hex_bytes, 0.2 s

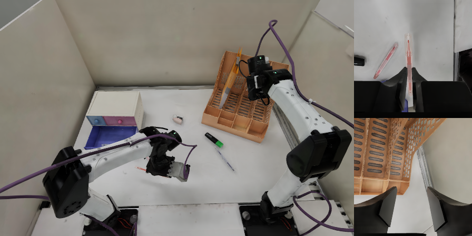R 381 532 551, 52 61 60, 84 -48 -24, 54. L -89 710 276, 8 99 -10, -29 -7 -95, 10. Camera 795, 0 78 62, 100 0 0

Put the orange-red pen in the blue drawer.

8008008008008008006957157F576584F8004BDFFF
